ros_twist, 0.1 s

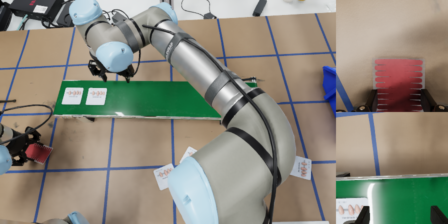R 613 194 130, 0 0 -100, -10 -100 0, 83. L 384 526 12, 0 0 -100, 93 -36 0, 59. Camera 173 -22 811, 41 4 -91, -2 -100 -5

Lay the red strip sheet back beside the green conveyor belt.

right_twist: {linear: {x: 0.000, y: 0.000, z: 0.000}, angular: {x: 0.00, y: 0.00, z: 0.00}}
right_gripper: {position: 0.083}
left_twist: {linear: {x: 0.000, y: 0.000, z: 0.000}, angular: {x: 0.00, y: 0.00, z: 0.00}}
left_gripper: {position: 0.052}
